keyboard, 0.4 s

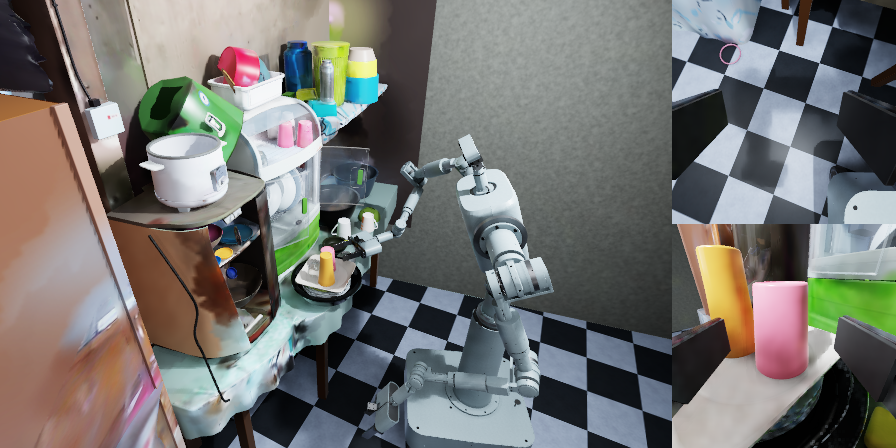R 21 1084 1518, -89 6 -45, -45 0 89, 88. L 120 1450 913, -50 86 6, 14 2 99, 88. Base. Camera 1238, 0 52 85, 100 0 0

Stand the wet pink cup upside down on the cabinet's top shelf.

R> a13 r1 s7
